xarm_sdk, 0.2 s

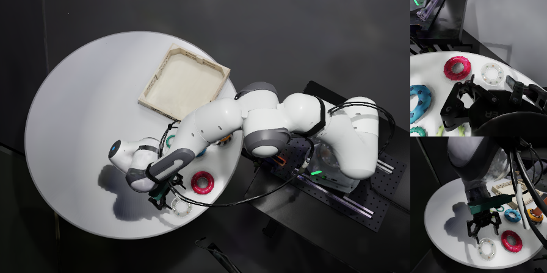R 410 415 45, -68 3 -74, 4 100 1, 88. Camera 237 503 1419, 15 -25 -96, -86 -52 0
arm.set_servo_cartesian([410.0, 414.6, 45.0, 179.1, -42.6, 178.4])
arm.set_gripper_position(846)

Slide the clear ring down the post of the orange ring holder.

arm.set_servo_cartesian([410.8, 427.0, 44.1, 179.9, -45.1, 176.7])
